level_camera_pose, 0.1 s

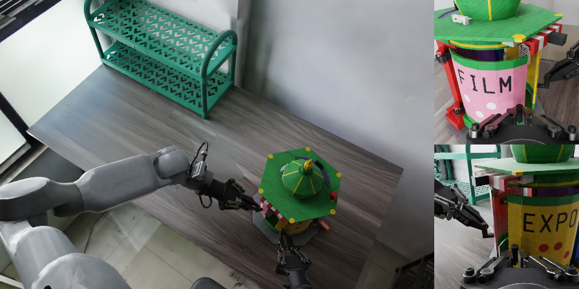R 183 966 293, -11 34 93, 99 0 12, 11. L 115 966 369, 85 49 -20, -23 0 -97, 11. Camera 1073, 0 86 52, 100 0 0
R546742323489534593599500512011 L529742342585549480477500403011

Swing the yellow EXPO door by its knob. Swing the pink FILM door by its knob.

R545742324489534593599500512000 L530742341585549480477500403000
